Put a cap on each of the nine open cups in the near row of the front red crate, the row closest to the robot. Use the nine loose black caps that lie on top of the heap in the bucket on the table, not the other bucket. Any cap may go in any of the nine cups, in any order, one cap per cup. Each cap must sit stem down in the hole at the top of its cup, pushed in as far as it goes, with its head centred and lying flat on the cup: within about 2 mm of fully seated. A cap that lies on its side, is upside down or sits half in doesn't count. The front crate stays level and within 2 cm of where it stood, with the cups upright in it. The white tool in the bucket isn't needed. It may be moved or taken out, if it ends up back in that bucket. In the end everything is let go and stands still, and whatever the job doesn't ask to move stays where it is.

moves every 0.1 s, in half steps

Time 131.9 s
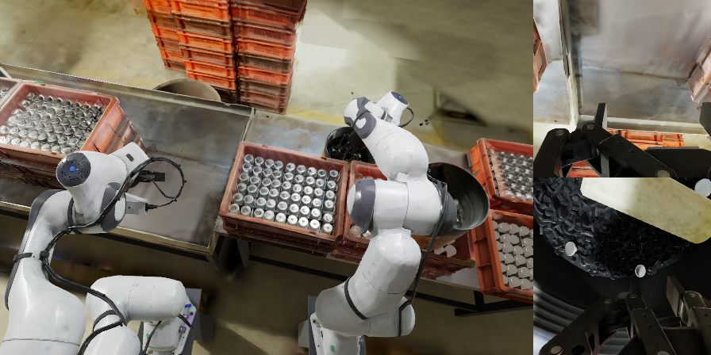C561 R578752419464593491515497401030e574643319 L408700369504589545400501507088e411654220

R489488508506500509500
R489486508506500509500
R489486508506500509500
R493488507505498507500
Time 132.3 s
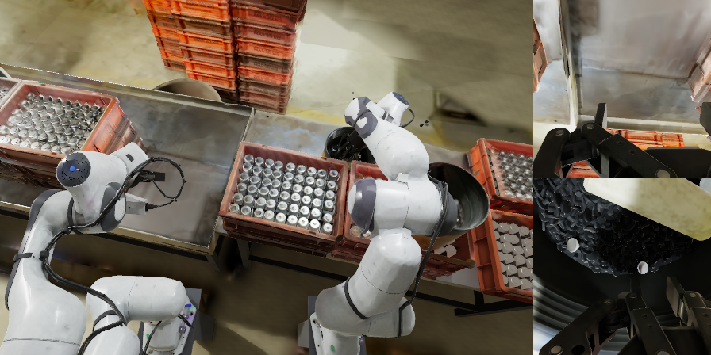C561 R577752420461592492515498401030e574643319 L408700369504589545400501507088e411654220

R497490505503498506500
R496490503
R498492500
R498494498
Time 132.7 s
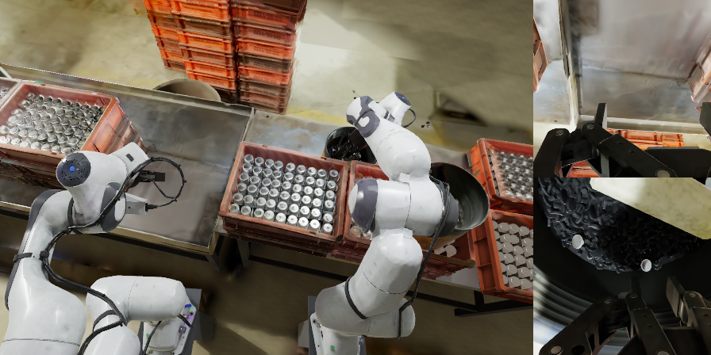C561 R577751421460591494516500401030e575643319 L408700369504589545400501507088e411654220

R497496496
R497496496
R499498496
R499498496
hold
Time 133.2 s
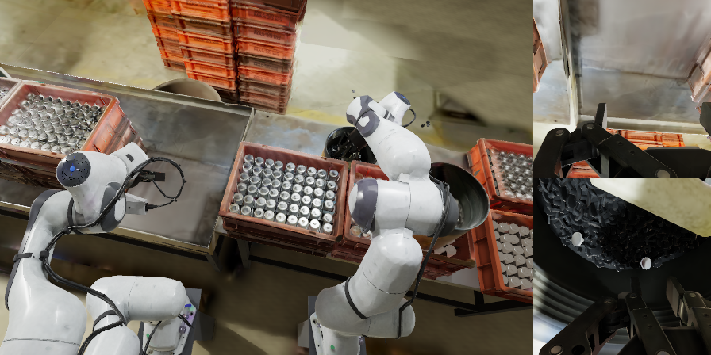C561 R577751421460591493516500401030e575643319 L408700369504589545400501507088e411654220

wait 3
R492522501
R485540504
R481552505
R479562505502498498500
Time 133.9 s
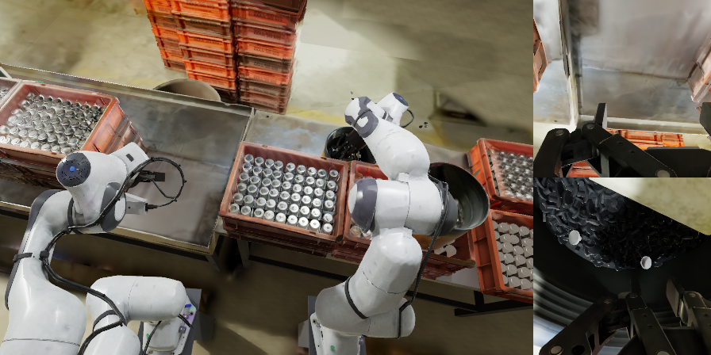C561 R575753420459591492516499401030e575643320 L408700369504589545400501507088e411654220

R480562503
R484556501
R486548500
R490536502
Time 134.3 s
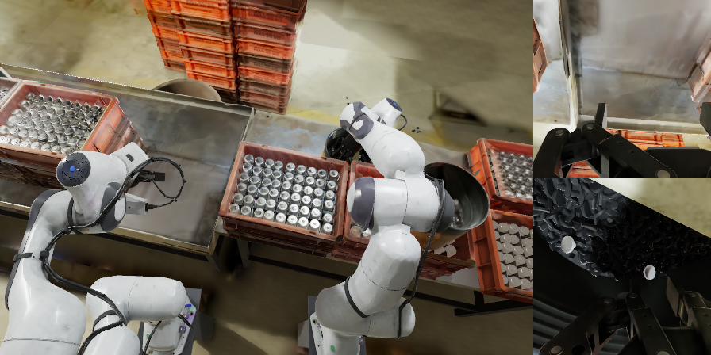C561 R573759420459591492517499402030e575644322 L408700369504589545400501507088e411654220

R490532502
R490530502
R490532500
R490532500
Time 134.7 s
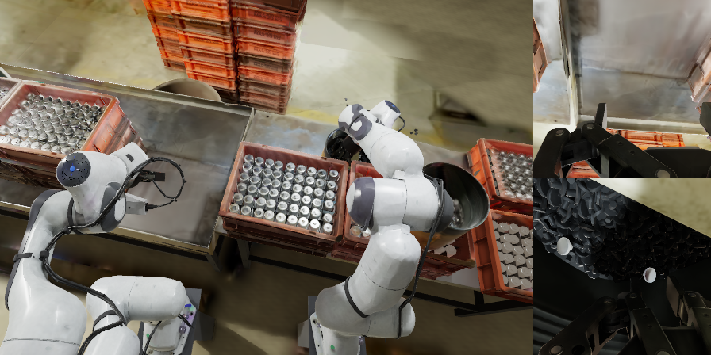C561 R572760420459591492517499401030e574644322 L408700369504589545400501507088e411654220

R492532499
R492528501
R494526501
R494524503
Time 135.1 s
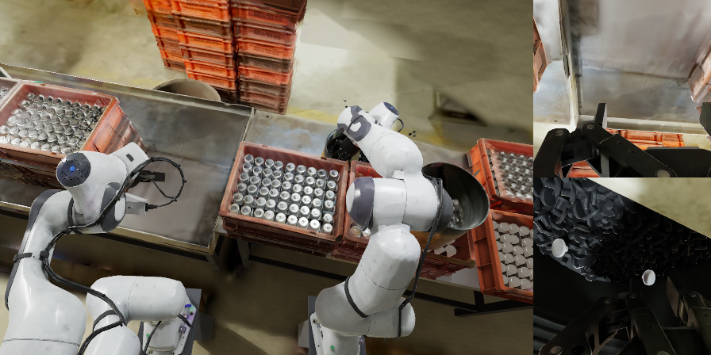C561 R571762419459591492517499402030e574645322 L408700369504589545400501507088e411654220

R494522503
R495520505
R495520505
R495520505
R496518503
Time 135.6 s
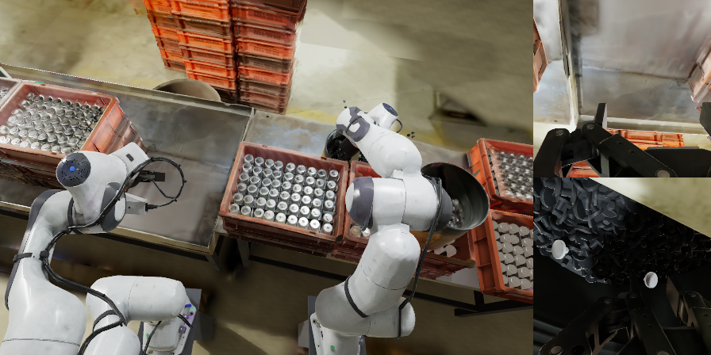C561 R571763419460591493517500401030e574645322 L408700369504589545400501507088e411654220

R498514500
R500506500
hold
hold
hold
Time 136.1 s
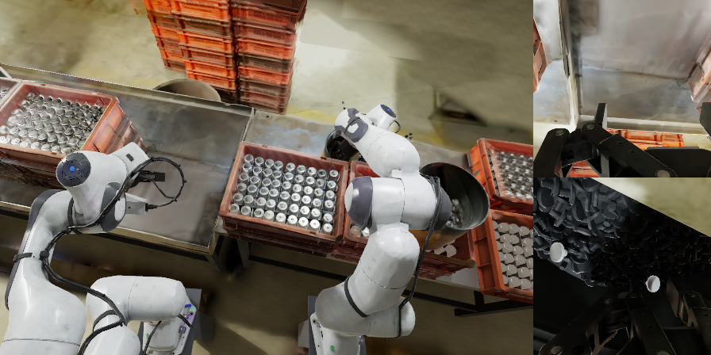C561 R571765419460591493517500401031e574645323 L408700369504589545400501507088e411654220

R502500500500500500470
R502500500500500500470
R502500500500500500471
R502500500500500500486
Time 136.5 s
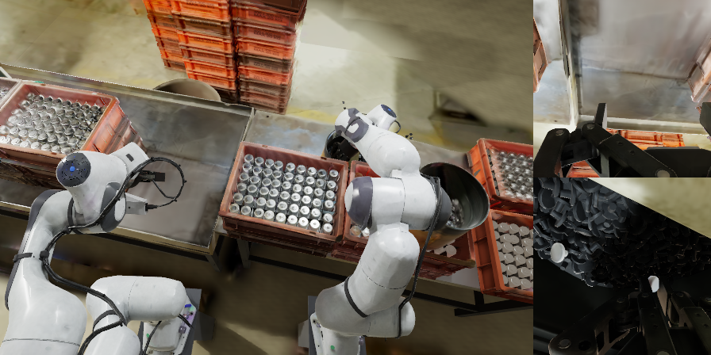C561 R571764420460591493517500401013e574645323 L408700369504589545400501507088e411654220

R500500500498500500488
R500500500498500500488
R500500500498500500488
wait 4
R502490500500498500490
R502478500500496500490
R509474505501480496490
R514470510503466491490
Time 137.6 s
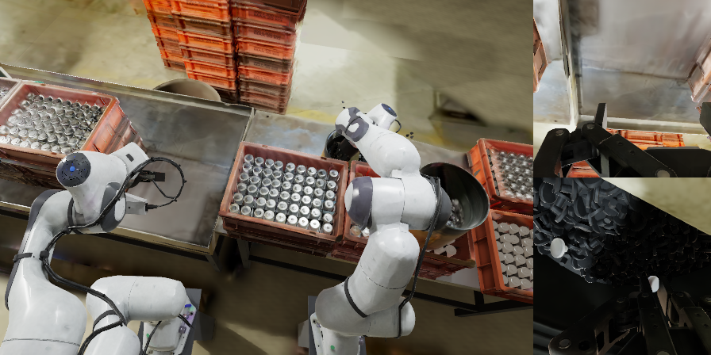C561 R571763419460591492521500402013e574645323 L408700369504589545400501507088e411654220

R523474515504454485490
R527482518505448483490
R529492520505446483490
R529500520505446483490
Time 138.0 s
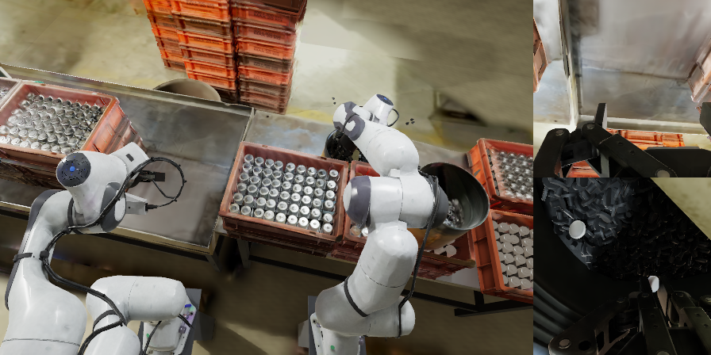C561 R573760421468594486544501410013e573646324 L408700369504589545400501507088e411654220

R525502518504460487490
R518506513502474489490
R515508508501482492490
R515510504501486492490
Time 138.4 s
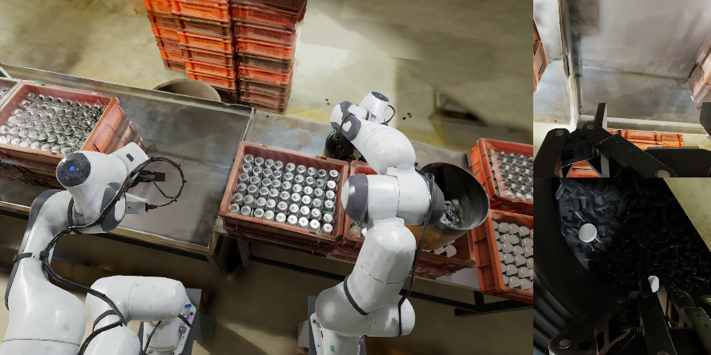C561 R575762422473595483555501417013e573648326 L408700369504589545400501507088e411654220

R515508504501488494490
R513508504501492494490
R511508506501494494490
R511504506503494493490
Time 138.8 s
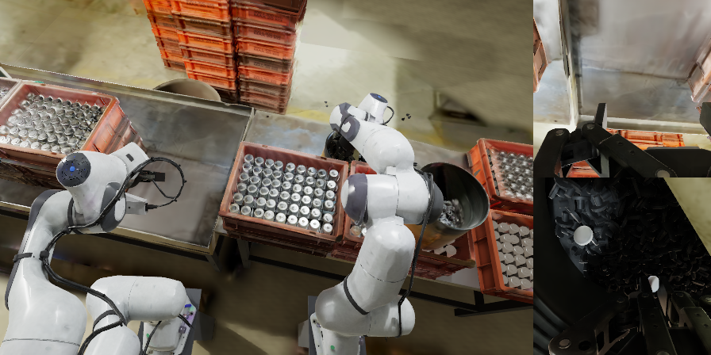C561 R575764421473595482557500418013e573649327 L408700369504589545400501507088e411654220

R511500508503494493490
R511498508503494493490
R511496508503496493490
R511496508503496493490
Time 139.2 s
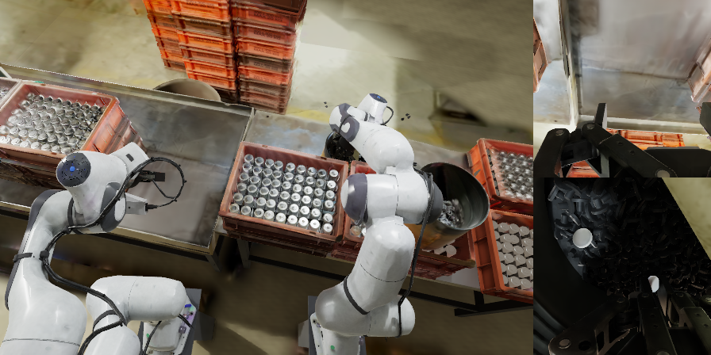C561 R576764421475595482558500419013e573649327 L408700369504589545400501507088e411654220

R507496507503496495490
R505496505
R504496501
R504498499
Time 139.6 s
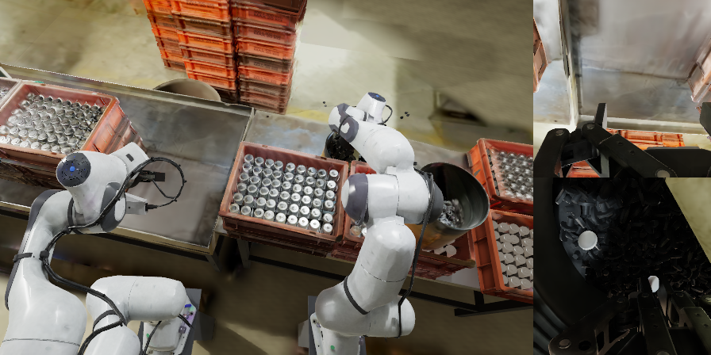C561 R576764422476596483559500420013e573649327 L408700369504589545400501507088e411654220

hold
hold
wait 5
R500500498
R500504498
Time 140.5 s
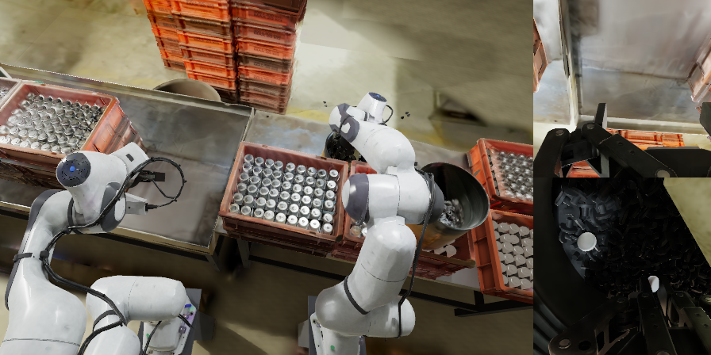C561 R577764422476596483559500420013e574649327 L408700369504589545400501507088e411654220

R500504498500502500520
R500504498500502500520
R500504498498502500520
R500504498498502500511
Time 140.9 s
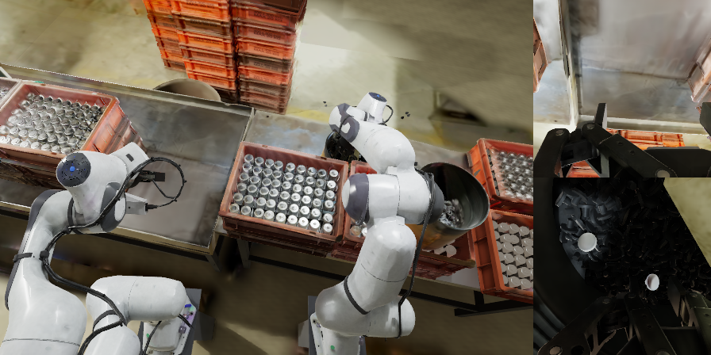C561 R577764422476596483559500419033e574649327 L408700369504589545400501507088e411654220

R500504498
R500504498
R500504498
R500504498
